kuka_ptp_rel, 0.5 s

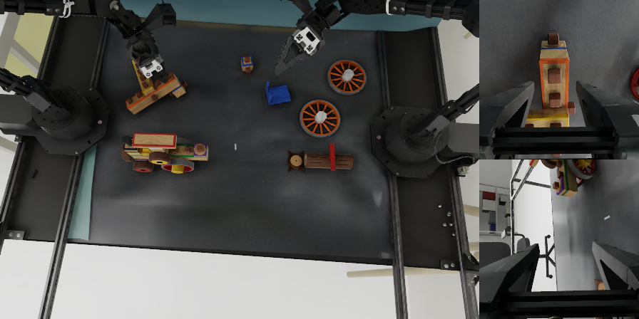R joints -42 3 29 71 74 -49, 87 -82 203, -63 66 -41, 52 -3 -85, 54. L joints 45 -10 49 -33 48 37, 127 219 83, -21 -37 -90, -83 -42 37, 42. Camera -307 -14 811, 27 1 -96, 7 -100 1

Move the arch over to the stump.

R: GRIP(54.4)
L: PTP_REL {A1 13.02, A2 -21.15, A3 15.20, A4 3.79, A5 10.02, A6 7.29}
L: GRIP(54.2)
